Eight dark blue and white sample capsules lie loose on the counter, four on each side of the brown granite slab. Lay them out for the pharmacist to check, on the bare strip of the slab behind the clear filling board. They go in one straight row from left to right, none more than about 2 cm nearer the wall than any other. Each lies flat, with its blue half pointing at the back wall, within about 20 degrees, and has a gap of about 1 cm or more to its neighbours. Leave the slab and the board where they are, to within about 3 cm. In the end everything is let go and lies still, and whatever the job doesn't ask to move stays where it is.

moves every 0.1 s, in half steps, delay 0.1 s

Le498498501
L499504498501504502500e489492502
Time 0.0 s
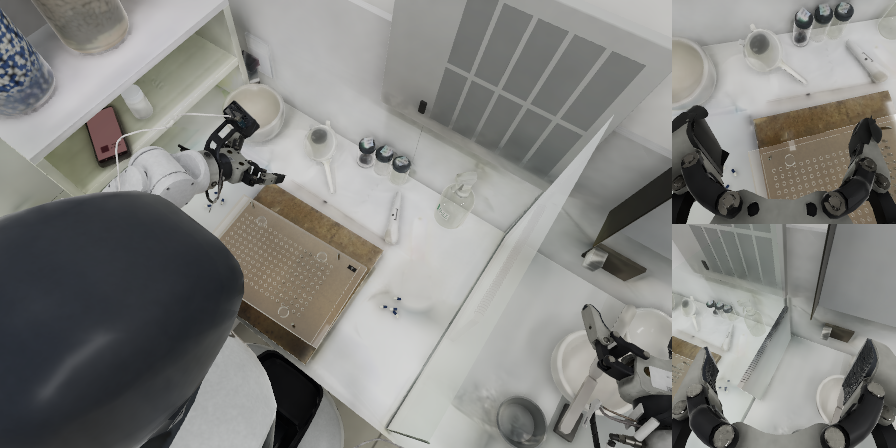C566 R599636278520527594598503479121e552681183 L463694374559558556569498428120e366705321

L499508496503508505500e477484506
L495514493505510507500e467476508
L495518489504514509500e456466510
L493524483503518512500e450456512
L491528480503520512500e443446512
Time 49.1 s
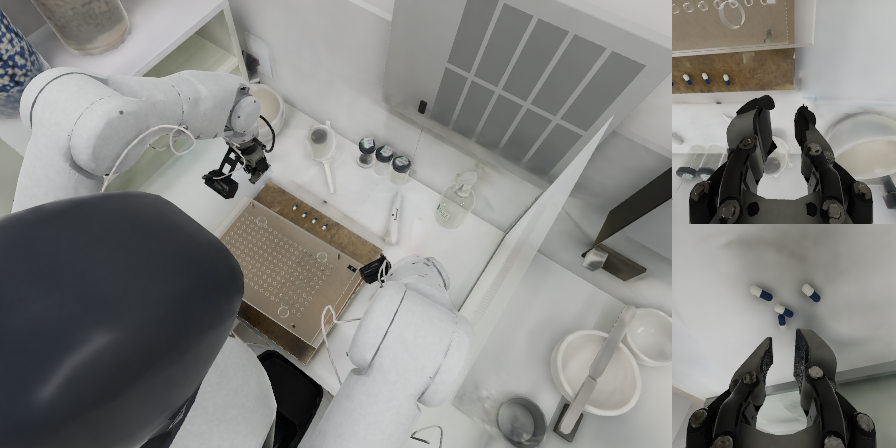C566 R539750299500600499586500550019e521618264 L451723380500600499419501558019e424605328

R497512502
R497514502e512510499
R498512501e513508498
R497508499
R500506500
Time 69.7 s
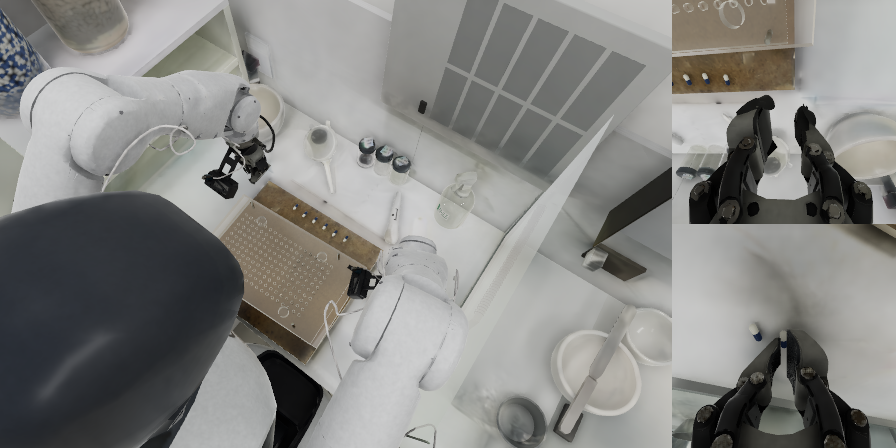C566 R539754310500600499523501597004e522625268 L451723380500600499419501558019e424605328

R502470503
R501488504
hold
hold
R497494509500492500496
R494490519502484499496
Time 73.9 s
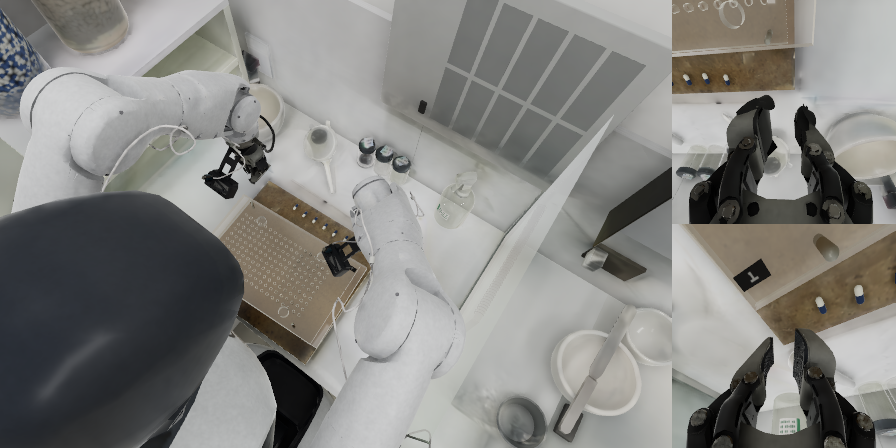C566 R522742336500600500459500591018e524633271 L451723380500600499419501559019e424605328

R526494492501520497500
R515496497502510499500
R509496499
R504496502
R505494504
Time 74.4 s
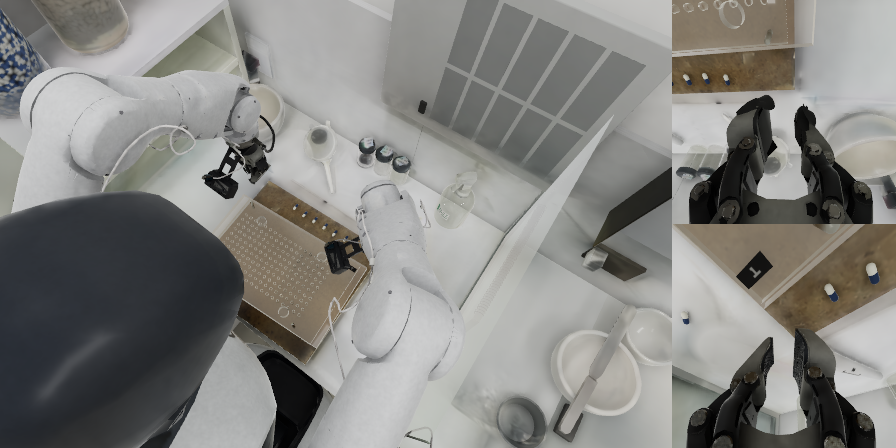C566 R524741334500600500471500596018e523631270 L451723380500600499419501559019e424605328

R505494504
R505494504
R504496502
hold
hold
R502506489e496496501
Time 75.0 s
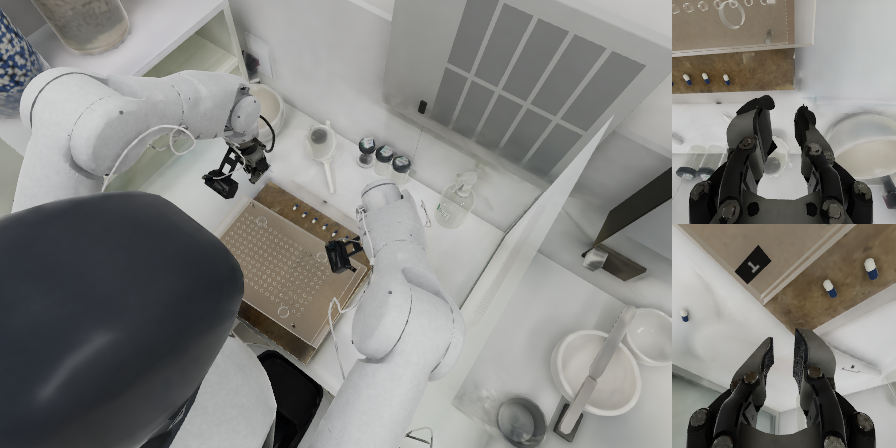C566 R524741334500600500472500596018e523630270 L451723380500600499419501559019e424605328

R506522455497504502500e489480498
R521536410492512503500e481464494
R545536377493524500500e475452488
R570524368498534497500e473448485
R576508381500536493500e473454485
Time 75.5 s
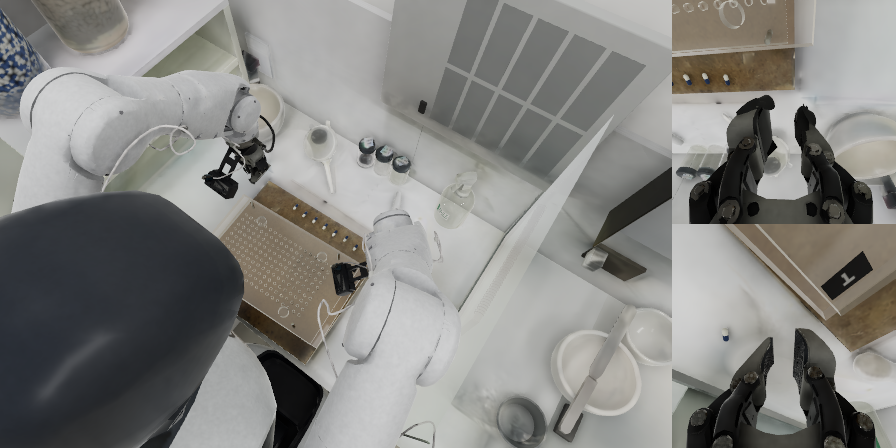C566 R527747321497600499481500598018e520624269 L451723380500600499419501559019e424605328

R559498416500528493500e480470489
R527496462499512496500e492488496
R508498490
hold
hold
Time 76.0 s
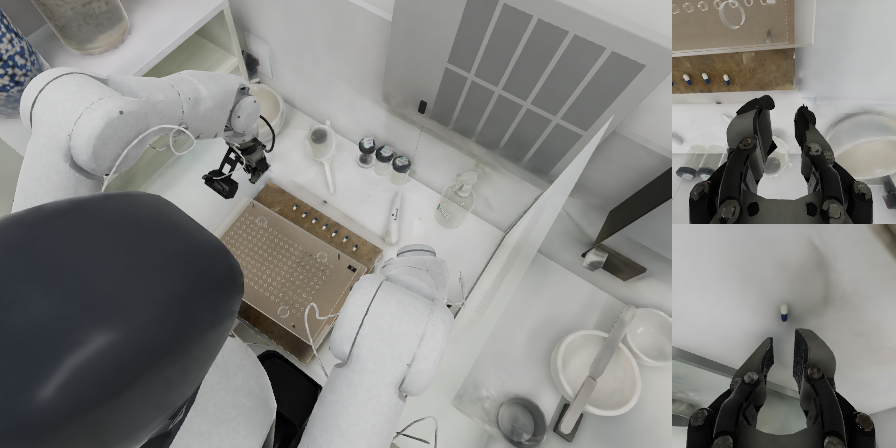C566 R539747304500600500499500600018e516618266 L451723380500600499419501559019e424605328

hold
R494506499
R492510498
R484516498
R480522499e523514499
R483526500e529518497
R484528498
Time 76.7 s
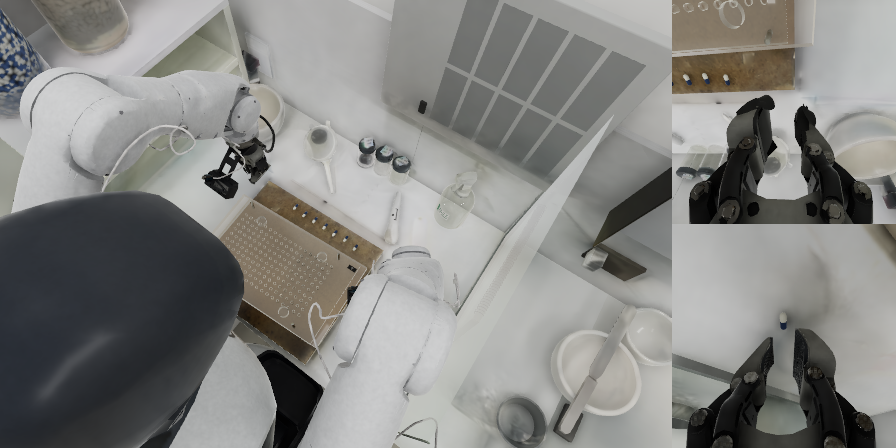C566 R538750304502600501499499600018e517619267 L451723380500600499419501559019e424605328

R492524498
R494520499
R497512502498500501482
R498506501498500501482e514506495
R497502499500500500491e514502495
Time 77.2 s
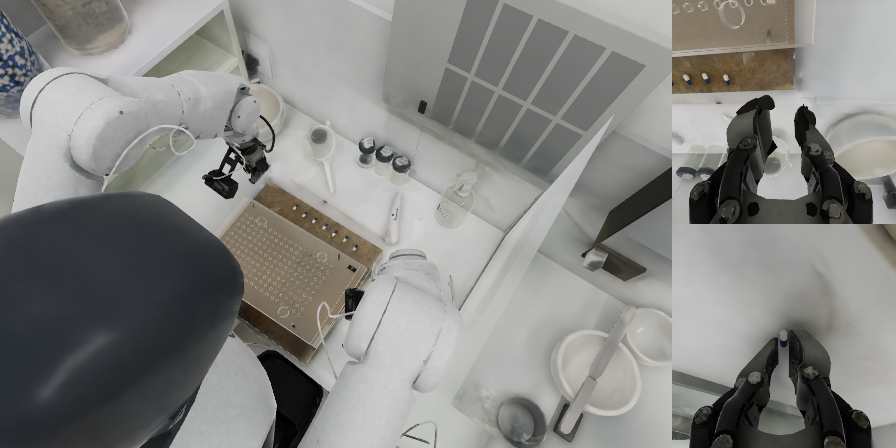C566 R536754304501600500499500600007e520622267 L451723380500600499419501559019e424605328

R494502499
R494502499
R494502499
R497496499
R497488499
R498472501
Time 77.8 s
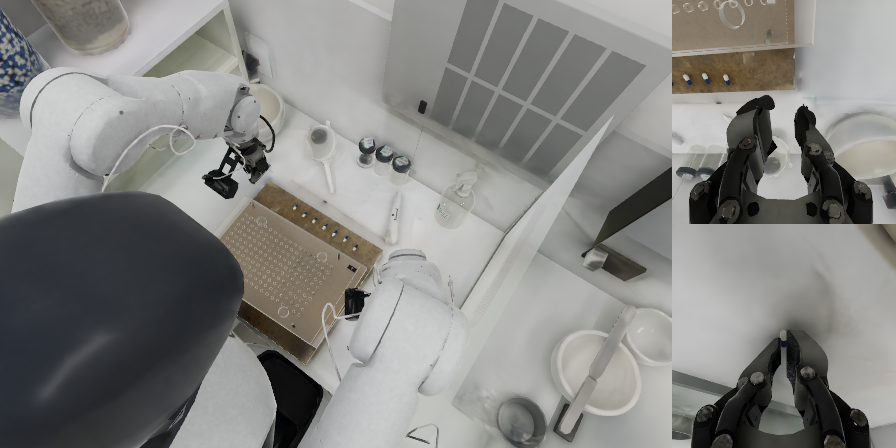C566 R536754304501600500499500600004e521622266 L451723380500600499419501559019e424605328

R501460502
R501472502
R501488502
hold
hold
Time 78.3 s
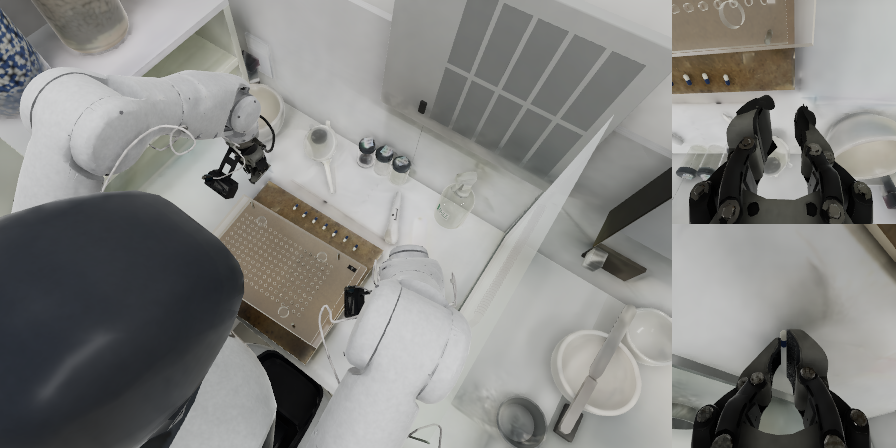C566 R536749304501600500499500600004e520618265 L451723380500600499419501559019e424605328

hold
R501494512500492500497
R499492523500482500497
R494486552500466500497
R490482567500452500497
R485480585502442499497e498524516
R482480587500438500497e498530518
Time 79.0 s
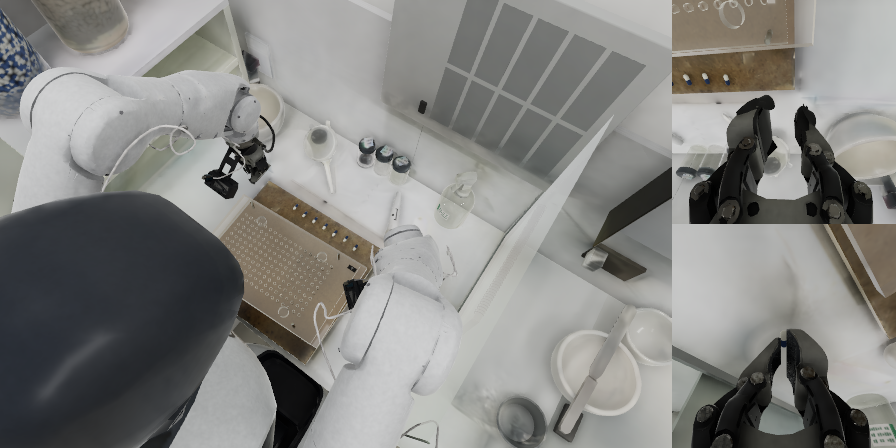C566 R535745314501600499470501595004e518620267 L451723380500600499419501559019e424605328

R466482589501438502497
R461484585503438501497
R444496574501442502497
R436508563500446500497e479540526
R448528540500468500497e498544518
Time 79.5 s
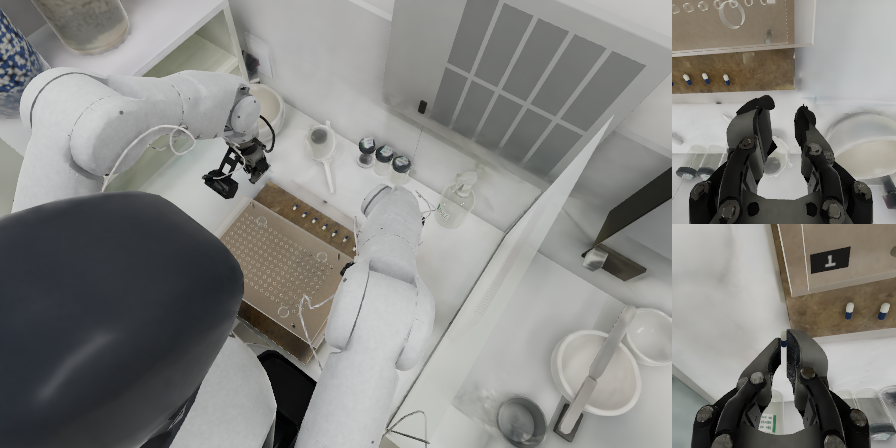C566 R525741334501600500425501566004e514628273 L451723380500600499419501559019e424605328

R465542524501490502497
R486540507
R494532502
R501516502500500500516e516518499
R503508501500500500516e517510496
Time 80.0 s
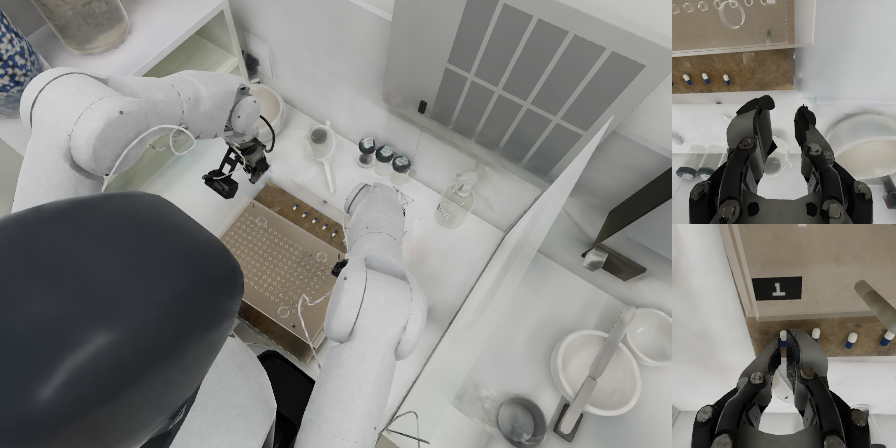C566 R520748338501600500419501559005e513635276 L451723380500600499419501559019e424605328

R497502502501500502512
hold
hold
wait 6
R500486500
R500470500
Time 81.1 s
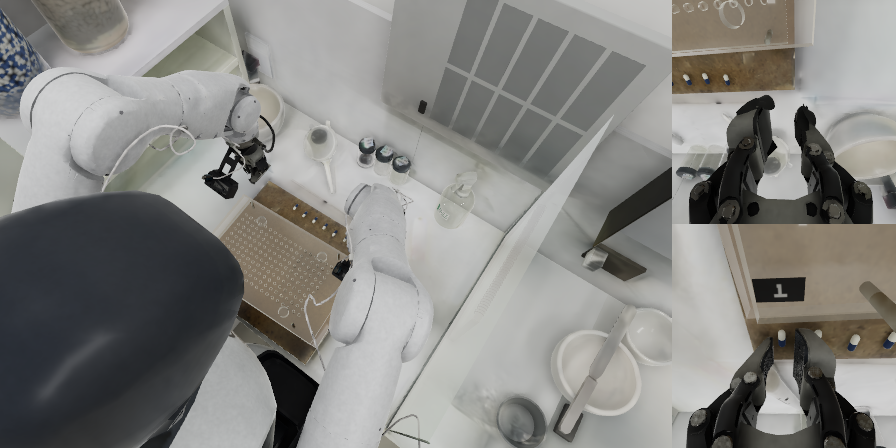C566 R519749338501600500419500558018e515635275 L451723380500600499419501559019e424605328

R500436500
R502412499e511444473
R497400495e511434466
R492400491
R492422491
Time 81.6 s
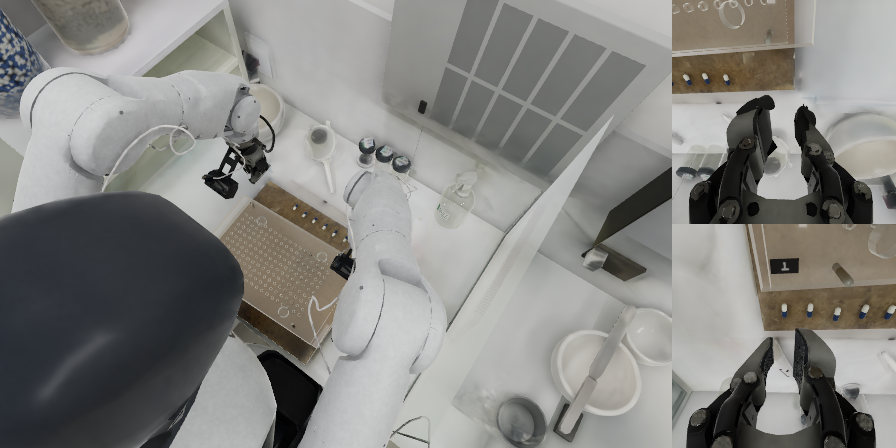C566 R519735337501600500419501558018e516626271 L451723380500600499419501559019e424605328

R495446493
R497474495
R500488500
R500496500e509502496
hold
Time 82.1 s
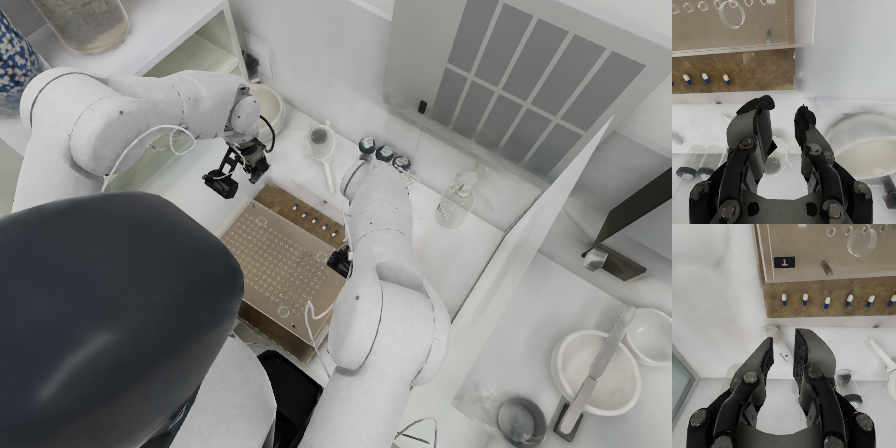C566 R517724335501600500419501558018e515618267 L451723380500600499419501559019e424605328

hold
hold
hold
hold
hold
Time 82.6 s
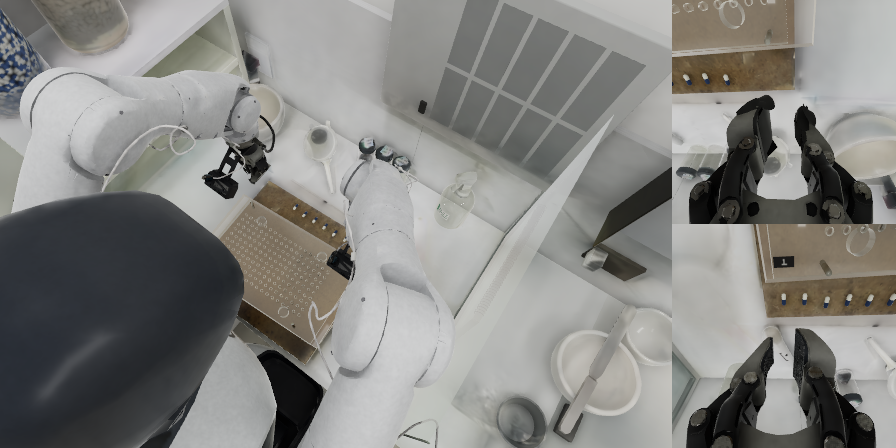C566 R517723335501600501419500558018e516619267 L451723380500600499419501559019e424605328

hold
hold
hold
hold
hold
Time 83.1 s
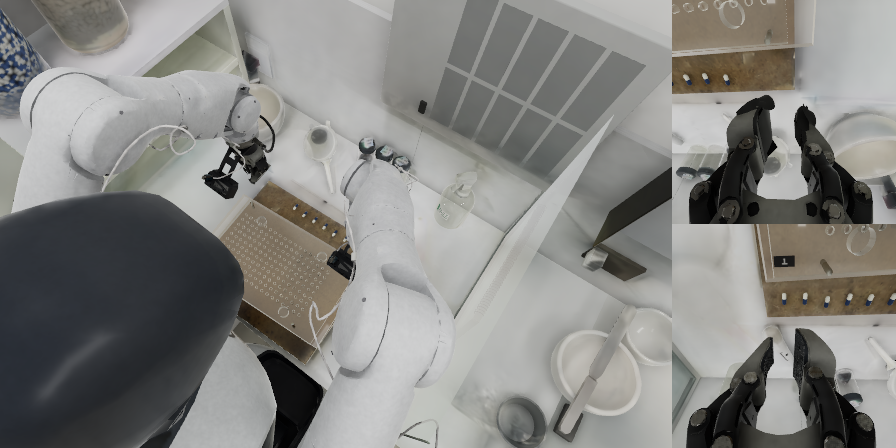C566 R517723335501600501419500558018e516619267 L451723380500600499419501559019e424605328

hold
hold
hold
hold
hold
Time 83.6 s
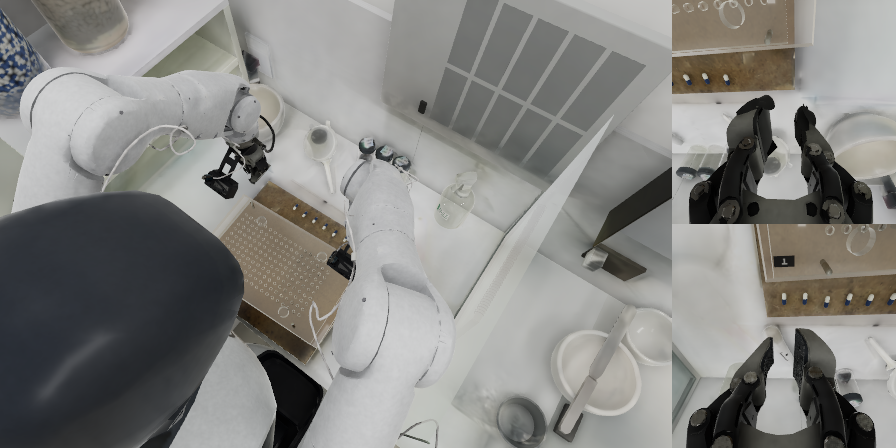C566 R517723335501600501419500558018e516619267 L451723380500600499419501559019e424605328

done
